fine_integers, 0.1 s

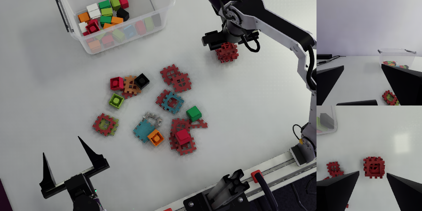R 353 -210 90, 8 0 -100, -13 -99 -1, 63. L 239 304 196, 100 5 -7, 5 -100 -2, 88. Camera -57 186 1381, 24 -11 -96, -41 -91 0
35307,-20969,9005,-31281,2093,-1217,6270,23853,30442,19574,-22646,-363,-21120,8780

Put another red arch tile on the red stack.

35569,-20120,10263,-31176,1825,-1604,6279,23853,30443,19574,-22646,-363,-21120,8780
